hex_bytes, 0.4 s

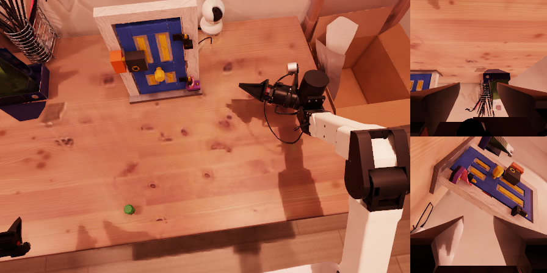R 114 632 435, -94 7 33, -24 -84 -49, 39. L -420 581 51, -13 64 76, -99 -1 -16, 56. Camera 752, 0 91 40, 100 0 0

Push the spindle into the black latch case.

7B468863B9857484F98B88008008007FC7FD8065F1
